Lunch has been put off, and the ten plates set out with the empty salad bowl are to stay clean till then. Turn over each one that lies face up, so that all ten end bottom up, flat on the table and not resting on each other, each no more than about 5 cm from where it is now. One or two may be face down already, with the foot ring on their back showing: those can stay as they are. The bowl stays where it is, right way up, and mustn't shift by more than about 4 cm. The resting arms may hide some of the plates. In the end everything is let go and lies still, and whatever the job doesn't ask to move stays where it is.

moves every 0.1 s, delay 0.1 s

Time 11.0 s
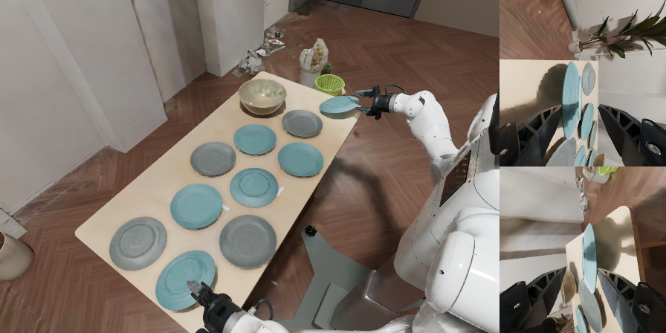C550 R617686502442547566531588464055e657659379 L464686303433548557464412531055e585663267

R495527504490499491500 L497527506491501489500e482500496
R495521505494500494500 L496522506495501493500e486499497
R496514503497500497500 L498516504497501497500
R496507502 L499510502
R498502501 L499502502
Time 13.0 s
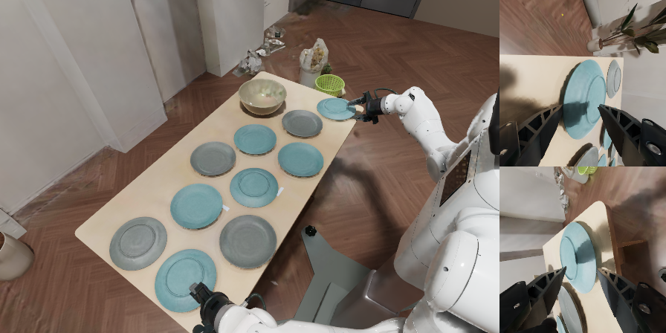C550 R616699502449563558542578453055e657658384 L464699304442564550452423542055e580663265

R523484472 L515494484
R499481466499493498500 L520486483
R473484461498487497500 L524480483499501499500
R453487465499485498500 L516480507499507499500
R446493469499485499500 L506485529498511498500
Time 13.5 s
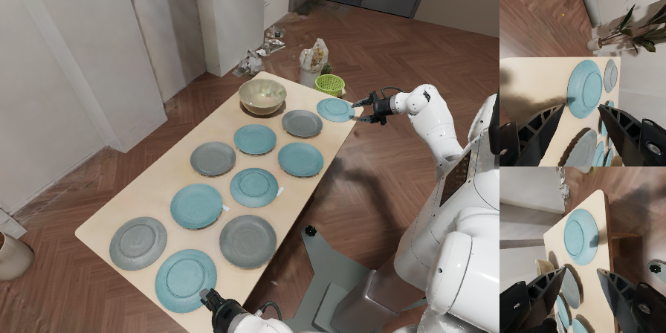C550 R613690487443565551549576457055e660659377 L473692299444564552452423543055e585662262

R441496472499486499500e498499504 L498488545498512499500
R440495475500488499500e496499507 L494491547498510500500
R441496475500488498500 L493496547498509499500
R441497476499488499500 L492496547499509499500e471500510
R439496478500488499500 L491497547499508499500
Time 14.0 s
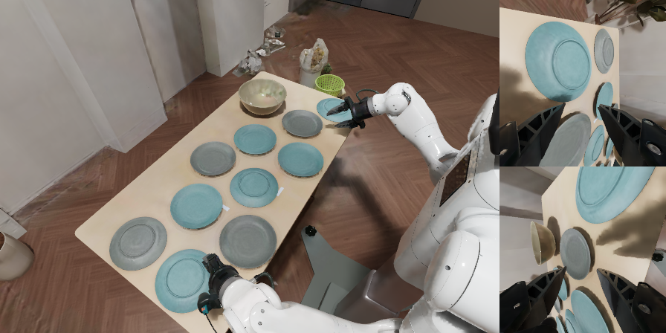C550 R580688471434567533560574470055e655660380 L472688324457567561461426554055e573663267

R439497479500489499500 L491499546498508499500
R438498479500488499500 L491501545498509500500
R438499479499487499500 L490502543499509500500
R440501480499488499500 L490504537499507499500
R443502483500489500500 L490506532499505500500
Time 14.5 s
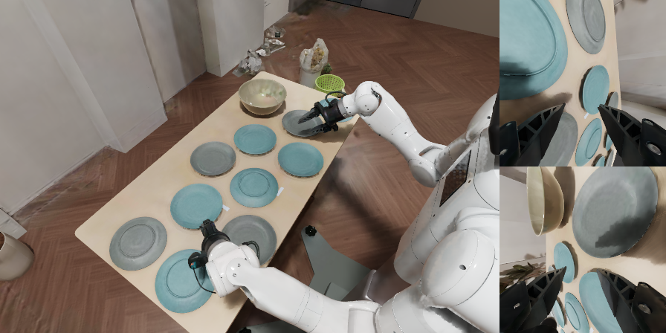C550 R552688461430569519567572482055e644659386 L468688345466569564468427561055e561662274

R452505487500491500500 L492508524499503500500
R461507492500494500500 L494510518
R474508497 L496508512
R483508498 L497507508
R493506499 L498505503
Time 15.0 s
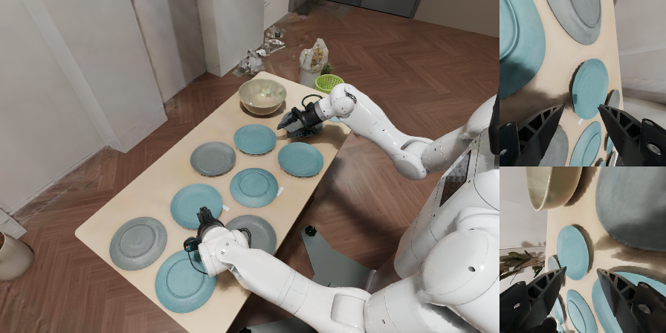C550 R533691457429569512568572490055e632657391 L465692355469569565471428563055e555660279

R497502499 L500503500
hold
hold
R501502500
R501502499
R501502499
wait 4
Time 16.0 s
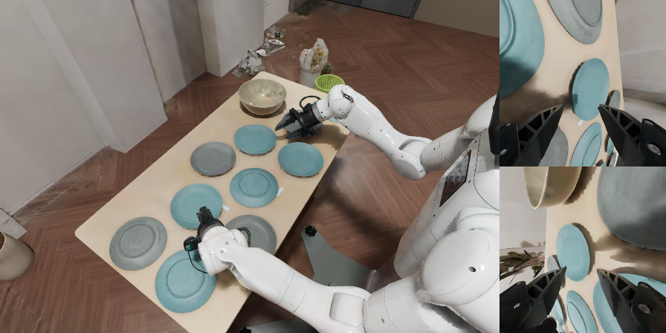C550 R531692456429569511568572490055e631657391 L465692355469569565470428563055e554660280

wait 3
R498503501500500500476 L499504502500501500475
R496507501500500500476 L498507504500501500475
R492515502499500500487 L494513507500500500487
R488520503 L490518509
R487519503 L490519511
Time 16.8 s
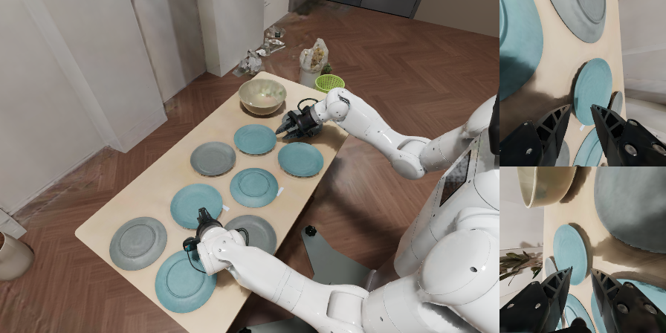C550 R529697457429569512568572489031e630656392 L463697357469569565470428563031e553659281

R486515502 L491516512
R488508502 L493508510
R490503501 L495502508
R494500502 L497499505
R497500500 L499499502
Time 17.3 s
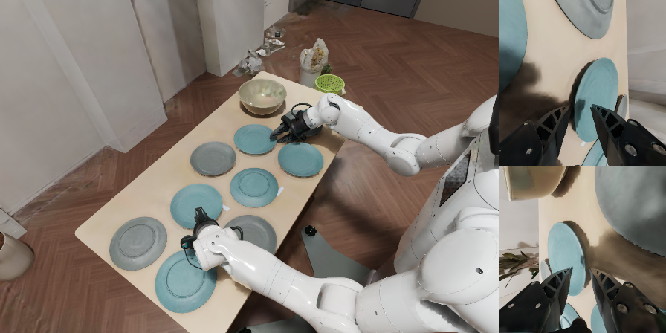C550 R524703458429569511568572489031e626655393 L460703361469570565470428563031e549657284

hold
hold
R499500500500500500469 L500499501500501500469
R499500500500500500469 L500499501500501500469
R499499500500500500484 L499499501500500501484
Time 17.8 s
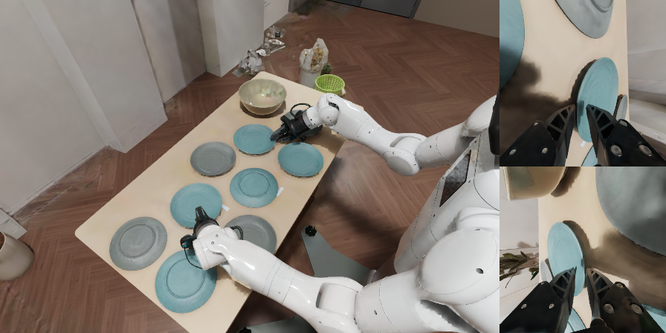C550 R524703458429569511568572489005e625654394 L460702362470569565470428563006e549657284

L499500499500500501495
L501501499
L501502499
L500502499
hold
R500493500501499501496 L500495499
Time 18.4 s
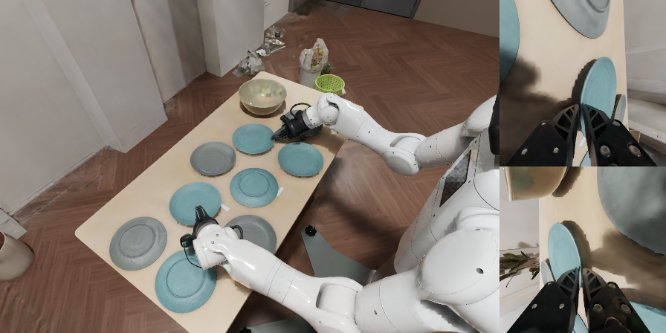C550 R524703458429569511568572489005e626654394 L459702362469569566471428562005e549657284

R500486500 L500489499
R502483505510492506497 L496483498503507510496
R504484511518484510498 L492480497506513520496
R508488514524481509498 L490484493503517526500
R508489517527480509498 L489484495501519531500
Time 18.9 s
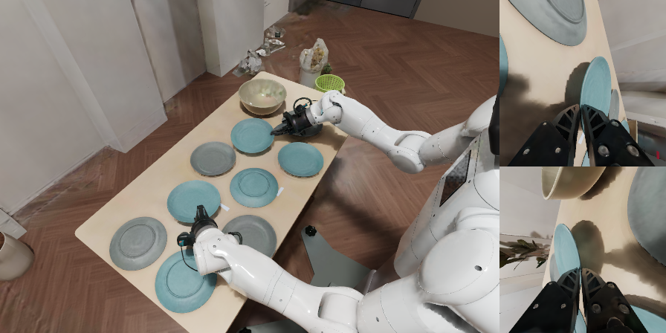C550 R523694461418556511557579520003e632652398 L457695361465558574500421562003e547656275

R506487516532478508498e530475534 L488481496498521537500
R506484520537477508498e523471535 L488479496496522540498e478479460
R505476521543477509498 L489475498495520543498
R502471521545478511498 L489472498494518545498
R499470514547479510498 L494471502492517545498
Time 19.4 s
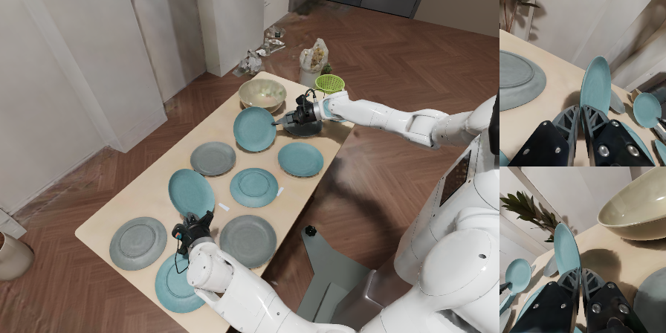C550 R523685467407536506526553581003e641643410 L450685359459536584567450555003e540649259

R499470513548482509498 L495471502490515546498
R496471507548483507498 L499472506487514545498
R495474504549484505498 L501474509485513544498
R493478498550484503498 L504477512483513544498
R492483496550485502498 L506482513481512544498
